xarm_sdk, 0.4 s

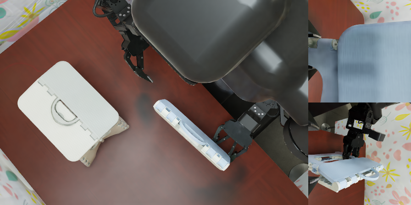R 80 -75 249, -2 86 -51, 100 2 1, 74. L 107 184 104, 93 11 -35, 9 -99 -7, 40. Camera 260 99 1173, -12 -13 -98, -75 66 0
right.set_servo_cartesian([80.1, -74.6, 249.4, 179.0, -59.5, 92.1])
right.set_gripper_position(589)
left.set_servo_cartesian([107.1, 183.8, 103.9, -168.3, -69.1, -5.5])
left.set_gripper_position(319)

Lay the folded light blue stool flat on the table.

right.set_servo_cartesian([80.5, -86.9, 256.6, 179.4, -59.3, 86.4])
right.set_gripper_position(590)
left.set_servo_cartesian([163.4, 185.1, 99.8, -175.6, -49.1, 1.4])
left.set_gripper_position(0)
